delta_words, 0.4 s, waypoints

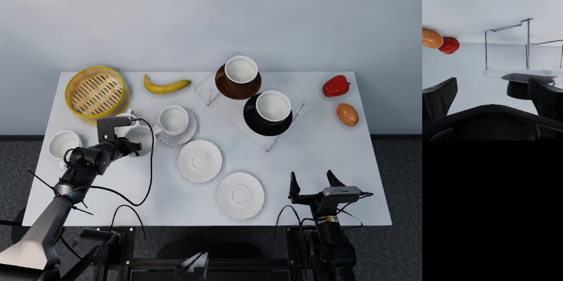R 290 737 186, -2 31 95, -100 4 -4, 99. L -267 741 289, 1 85 52, -100 5 -6, 8. Camera 881, 0 93 37, 100 0 0

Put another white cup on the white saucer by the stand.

R right 0 tipaway 0 open 1 L right 131 down 22 away 6 tipnear 4 cw 30 tipleft 4 close 8
